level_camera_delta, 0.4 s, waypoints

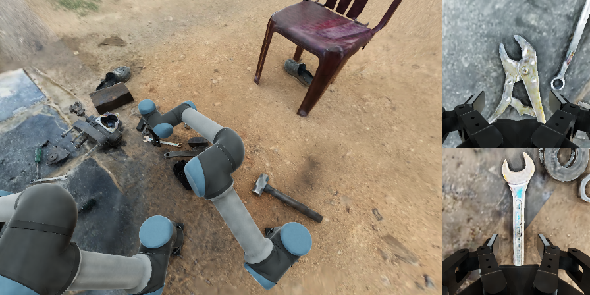R -320 1050 650, 1 100 -1, 20 1 98, 52. L -809 951 53, 0 100 0, 41 0 91, 85. Camera 1072, 2 87 50, 100 -2 0

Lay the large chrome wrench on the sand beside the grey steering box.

R500506500500500500501 L500500500500500500500
